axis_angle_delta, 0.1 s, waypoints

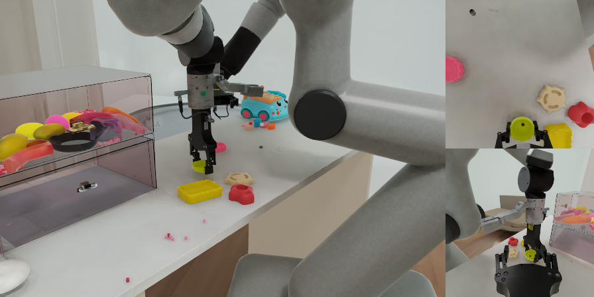R 238 -76 146, -25 97 0, 97 25 0, 69. L 242 46 32, -1 -1 -100, -71 71 0, 47. Camera -4 907 380, 21 -92 -33, -97 -22 0

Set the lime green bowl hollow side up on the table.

right position: 0.2 0.0 0.2; rotation: -0.77 -0.36 -0.53 0.4; gripper: 6.9
left position: 0.4 0.1 -0.4; rotation: 0.25 -0.72 -0.65 0.5; gripper: 3.7
